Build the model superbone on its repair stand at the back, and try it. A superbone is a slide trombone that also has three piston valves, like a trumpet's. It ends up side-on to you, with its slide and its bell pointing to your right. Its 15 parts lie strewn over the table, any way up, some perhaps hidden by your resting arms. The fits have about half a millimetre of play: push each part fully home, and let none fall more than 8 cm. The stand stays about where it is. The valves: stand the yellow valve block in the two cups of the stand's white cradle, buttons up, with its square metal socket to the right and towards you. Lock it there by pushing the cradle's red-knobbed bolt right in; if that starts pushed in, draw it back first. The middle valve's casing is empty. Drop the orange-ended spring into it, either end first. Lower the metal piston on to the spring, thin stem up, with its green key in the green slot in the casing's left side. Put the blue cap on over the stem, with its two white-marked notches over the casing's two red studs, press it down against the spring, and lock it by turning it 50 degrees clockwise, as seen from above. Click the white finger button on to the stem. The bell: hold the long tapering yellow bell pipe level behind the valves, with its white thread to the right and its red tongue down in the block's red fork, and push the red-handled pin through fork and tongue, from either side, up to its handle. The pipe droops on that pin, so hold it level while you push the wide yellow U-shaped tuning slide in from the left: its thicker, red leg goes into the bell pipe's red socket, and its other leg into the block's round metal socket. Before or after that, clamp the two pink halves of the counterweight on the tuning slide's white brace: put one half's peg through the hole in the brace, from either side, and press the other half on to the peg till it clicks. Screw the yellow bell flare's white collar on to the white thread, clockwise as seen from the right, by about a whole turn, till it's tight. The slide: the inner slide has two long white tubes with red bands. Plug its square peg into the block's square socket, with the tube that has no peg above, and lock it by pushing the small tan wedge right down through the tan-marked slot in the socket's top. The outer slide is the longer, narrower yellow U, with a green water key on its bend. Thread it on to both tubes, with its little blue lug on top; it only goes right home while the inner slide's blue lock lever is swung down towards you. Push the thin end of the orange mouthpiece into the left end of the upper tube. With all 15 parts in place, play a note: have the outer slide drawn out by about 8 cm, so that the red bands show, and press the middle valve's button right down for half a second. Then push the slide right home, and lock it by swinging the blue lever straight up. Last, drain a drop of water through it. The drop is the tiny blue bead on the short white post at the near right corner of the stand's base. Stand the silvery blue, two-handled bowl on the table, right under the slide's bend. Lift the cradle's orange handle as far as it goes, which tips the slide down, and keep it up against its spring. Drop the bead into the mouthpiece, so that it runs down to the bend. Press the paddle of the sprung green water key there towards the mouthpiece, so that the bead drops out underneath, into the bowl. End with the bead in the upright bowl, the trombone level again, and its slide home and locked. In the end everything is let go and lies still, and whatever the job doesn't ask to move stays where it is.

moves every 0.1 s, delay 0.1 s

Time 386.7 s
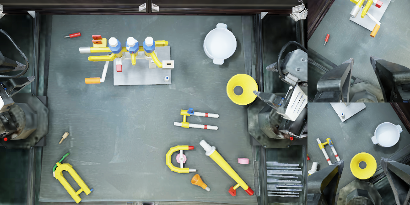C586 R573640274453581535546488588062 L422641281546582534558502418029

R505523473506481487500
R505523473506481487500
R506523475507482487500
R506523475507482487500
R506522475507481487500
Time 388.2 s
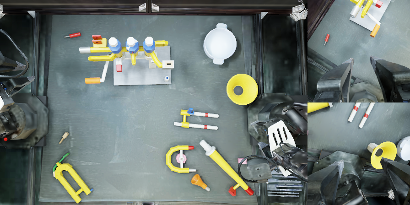C586 R580665237476593529449463578062 L422641281546582534558502418029

R507522475508481488500
R507522475508481488500
R507522475507480488500
R507521475507480488500
R506520475507481488500
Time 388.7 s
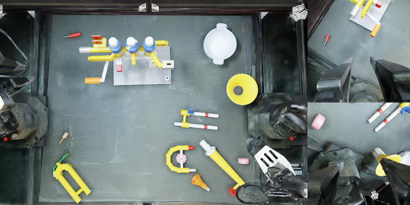C586 R583674226484593533423467555062 L422641281546582534558502418029

R506518474507481488500
R505517472506481489500
R505518472505481489500
R505518472505481489500
R506517472506481489500
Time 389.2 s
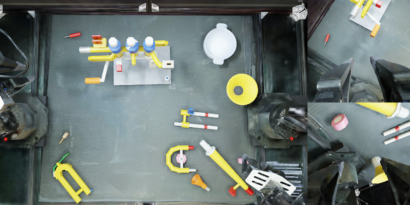C586 R585682216490592539408477531062 L422641281546582534558502418029

R506517472506481489500
R506517473506481489500
R506516474505482489500
R506514478504485491500
R505513482503487492500
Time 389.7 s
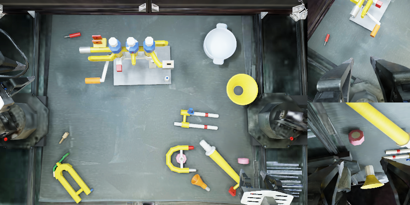C586 R587691205495589546400493503062 L422641281546582534558502418029

R504514491502491495500
R503513497501494497500
R503509500500497499500
R503507504
R503507507
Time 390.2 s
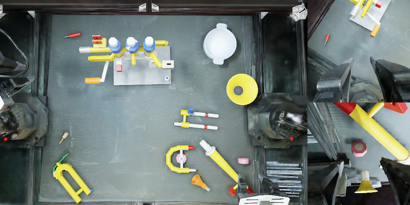C586 R587697201496588547400499493062 L422641281546582534558502418029

R503507508
R503505507
R502504508
R502505508
R502505508
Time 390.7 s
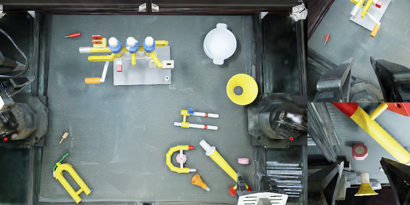C586 R587699202495588546400499492062 L422641281546582534558502418029

R502505508
R502502507
R502501506
R502500506
R502500505
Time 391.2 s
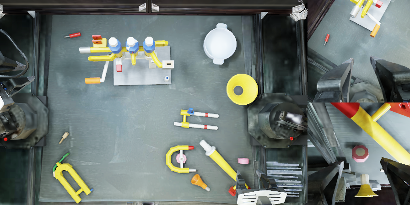C586 R588701203495588546400499492062 L422641281546582534558502418029

R502499505
R501499505
R501499505
R501499505
R501499505
R502499505
R501499505
R501499505
R501499505
R502499505
R501499505
R501499503
R501499503
R501499503
R501499503
R501499503
R501499503
R501499503
R501499502
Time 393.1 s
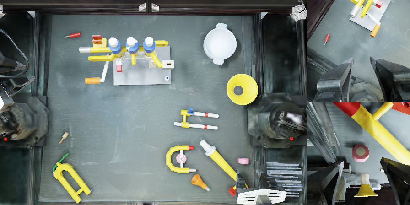C586 R588701204495588547400499492062 L422641281546582534558502418029

hold
hold
hold
hold
hold
hold
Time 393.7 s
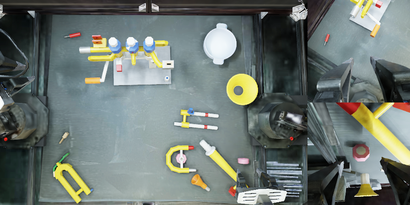C586 R588701204495588547400499492062 L422641281546582534558502418029

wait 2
R499507505
R499513510500502499500
R498512509
R498513509
R499513509
R500512509
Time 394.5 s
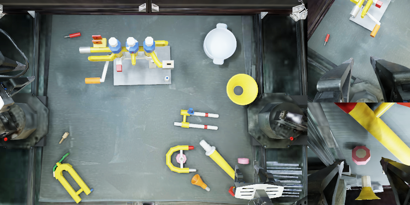C586 R588704207496588547400499493062 L422641281546582534558502418029

R500511507
R500511506
R500510506
R500509506
R500509506
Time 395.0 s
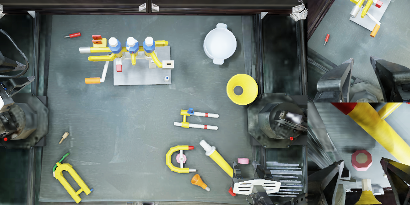C586 R588708210496588547400499493062 L422641281546582534558502418029

R500508505
R499508504
R499505504
R500504503
R500503503
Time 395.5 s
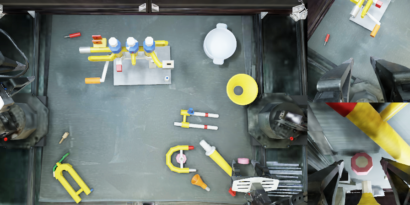C586 R588710211496588547400499493062 L422641281546582534558502418029

R500503502
R500503502502500500460
R500503502502500500460
R500502502501500500460
R500502501501500499466
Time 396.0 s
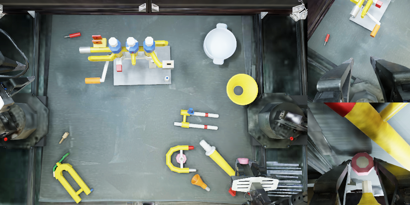C586 R588710211496588547400499494036 L422641281546582534558502418029

R500502501501500499465
R500502501501500499465
R500502501
R500502501
R500502501
R500502501
R500502501
R500502501
hold
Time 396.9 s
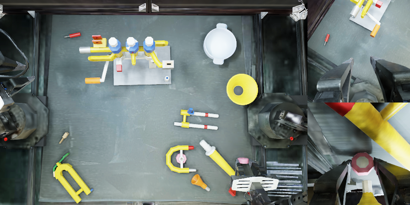C586 R588710211496588547400499494036 L422641281546582534558502418029

hold
R499493500 L512505493498503498500
R499484499 L524510485497507497500
R498482497 L526512483497508498500
R494483491496500502490 L528515480496509498500
R490484487494501503490 L530516480496509498500
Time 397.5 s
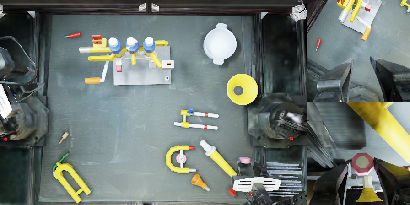C586 R588706212497587548400500495036 L430643277552581528551497414029

R488485486494501503490 L530516479495509498500
R483487485492502505490 L531516477495510498500
R478489483490502507490 L532516476495510498500
R476490482489502508490 L531516477496509498500
R472491483488502510490 L531516476495509498500
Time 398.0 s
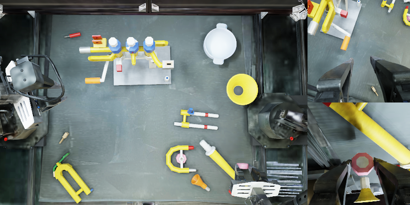C586 R582701207493592539400493498036 L445649268559580515538490408029

R468491485487502512490 L532516476495509497500
R469491487488502513490 L530515477496509497500
R463493489488502514490 L529514477496510497500
R458494490488503515490 L528514477496510497500
R462495493490503513490 L523513481497508498500
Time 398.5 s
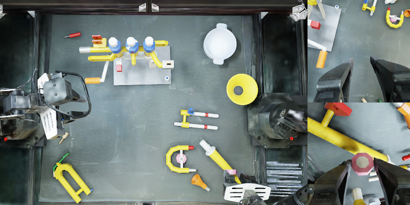C586 R569699203478595524403476504036 L459655260564577502525482405029

R462496496491503513490 L519511483497506498500
R459496496490502514490 L517509484497506498500
R460497498491502514490 L515508486498505498500
R459497500491501514490 L513507489498505499500
R458496500490500514490 L511505489499504499500
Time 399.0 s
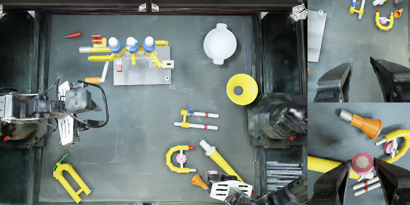C586 R552698202461591513409460512036 L467659254565576494517478404029

R460496501490501513490 L509504491499504499500
R460495502490500513490 L508501491499503498500
R459494501489499514490 L508500493499503498500
R463495502490498512490 L507499494499503498500
R462494501488497512490 L506499494499503498500
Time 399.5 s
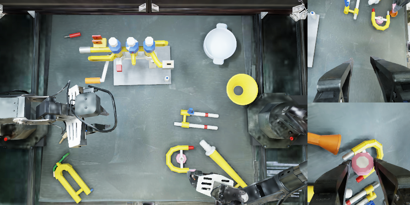C586 R535696203444583499419445520036 L470662252565575490513477404029

R461494501486496512490 L507498494499502498500
R472496501489497509490 L505497495
R477496500487497507490 L505496495
R478495496484495506490 L505496495500502498500
R479497498479496505490 L504495496
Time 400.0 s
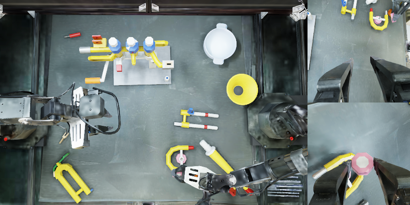C586 R522694204434572480425440528036 L472664251565575489512476404029

R482500502478498502490 L503493497
R490505504478498499490 L502494497
R495508504477498497490 L502494498
R501509506477498495490 L502494498
R504508507477498493490 L502494498
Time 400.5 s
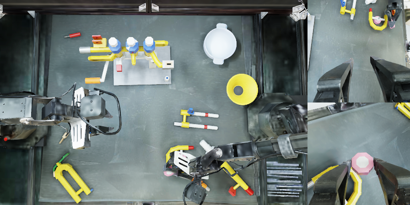C586 R517696207436563457424454545036 L472664251565575488511476404029

R510505508478497492490 L503493498
R513501508478496492490 L502494498
R518496507478494492490 L502493498
R521492505479493492490 L502493498
R523491504482494492490 L502493498
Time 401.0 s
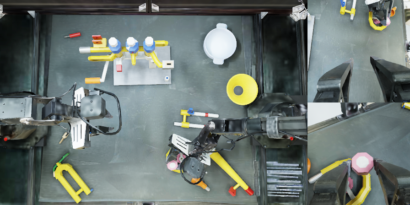C586 R521697212445554437418477552036 L472664251565575488511476404029

R521491502485494493490 L502493498
R515493500490496495490 L502494498
R512497499492497496490 L502495498
R511500499493497497490 L501496498
R508504500494498497490 L500497499
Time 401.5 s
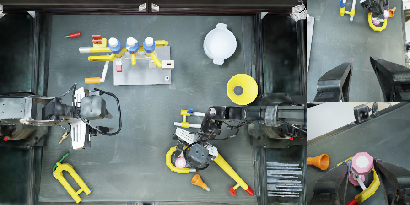C586 R527694214453547425413492549036 L473663250565575488511476404029

R505506500496499498490 L500496499
R504506498 L500497499
R503506498 L500497499
R501507498 L500497499
R501507498 L500497499
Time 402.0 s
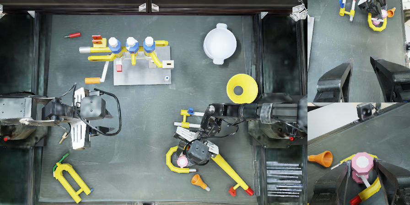C586 R529697214455546423413496549036 L473663250566575488510476404029

R501506498 L500497499
R501503498 L500498499
R502501498 L501498500
R502500498 L500498499
R502499498 L500498500
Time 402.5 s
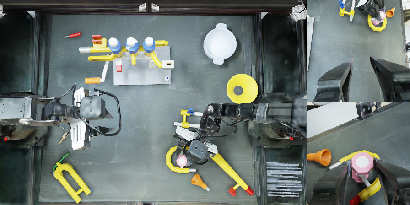C586 R529699214455545423413496549036 L473663250566575488510476404029

R501499498 L500498500
R501499498 L501498500
R501499498 L501498500
R501499498 L500498500
R501499498 L500498500
R501500498 L501498500
L501498500
L501497500
L500498500
L500498500
hold
R501502500
R502505501
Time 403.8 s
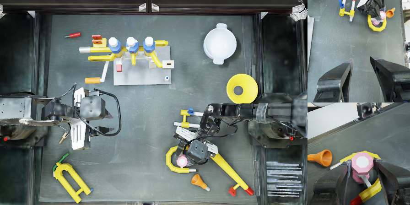C586 R529699214455545423413496549036 L473663250566574488510476404029

R502504501
R502504501
R502505502500500500490
R501505502
R500504502
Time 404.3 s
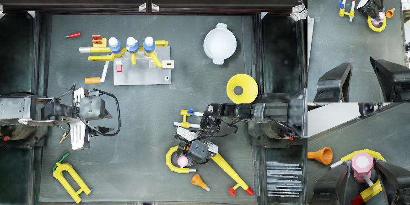C586 R530701214455545422412496548036 L473662250566574488510476404029

R500502502
R500501502
hold
hold
R500501502499500501490
R499501503
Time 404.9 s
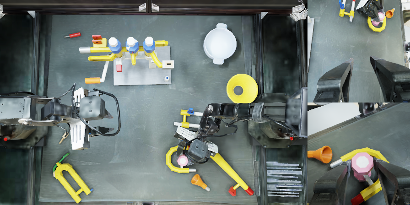C586 R530701214455544422412496548036 L473662250566574488510476404029

R499503502
R500505501
R500506500
R500506500
R500507500
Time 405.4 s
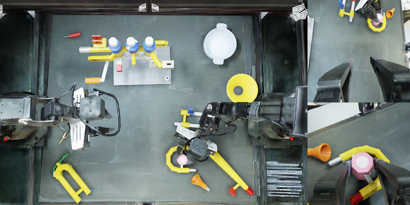C586 R530703215455544422412496548036 L473662250566574488510476404029

R500507500
R499506500
R499506499
R500508499
R500508499
